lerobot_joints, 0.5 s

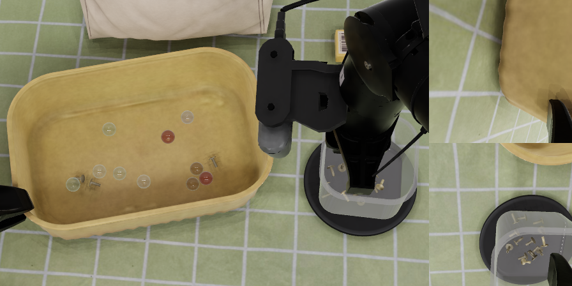R joints 27 112 -86 1 62 -63, 364 -116 99, 9 5 -99, 100 -4 9, 13. L joints 8 102 -35 -83 52 52, 299 186 65, 40 -71 -58, 28 -50 82, 13. Camera 14 -15 865, 40 2 -91, 4 -100 -1
{"right_j1.pos": 26.6, "right_j2.pos": 111.9, "right_j3.pos": -85.8, "right_j4.pos": 0.7, "right_j5.pos": 62.0, "right_j6.pos": -63.2, "right_grip.pos": 13, "left_j1.pos": 8.3, "left_j2.pos": 102.1, "left_j3.pos": -35.1, "left_j4.pos": -83.0, "left_j5.pos": 52.2, "left_j6.pos": 52.5, "left_grip.pos": 13}

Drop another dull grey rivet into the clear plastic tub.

{"right_j1.pos": 32.8, "right_j2.pos": 119.9, "right_j3.pos": -98.3, "right_j4.pos": -0.3, "right_j5.pos": 69.0, "right_j6.pos": -32.4, "right_grip.pos": 12, "left_j1.pos": 8.3, "left_j2.pos": 102.1, "left_j3.pos": -35.1, "left_j4.pos": -83.0, "left_j5.pos": 52.2, "left_j6.pos": 52.5, "left_grip.pos": 12}
